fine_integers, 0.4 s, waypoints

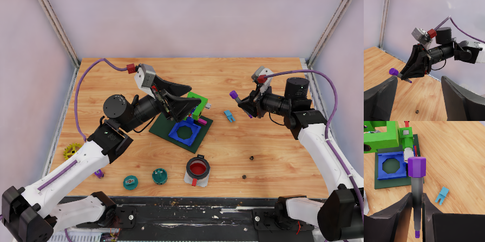R 332 -162 243, 56 75 -35, 81 -59 2, 15. L 243 13 409, 46 -85 25, -87 -38 31, 60. Camera -172 22 954, 52 2 -86, 1 -100 -2
33157,-16243,24250,-19906,-10245,-13948,1459,24303,1323,40855,13700,-5406,14601,6046

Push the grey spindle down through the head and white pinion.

27968,-10276,36247,-15433,-10015,-14983,60,24304,-1320,42876,13009,-4871,14714,6068
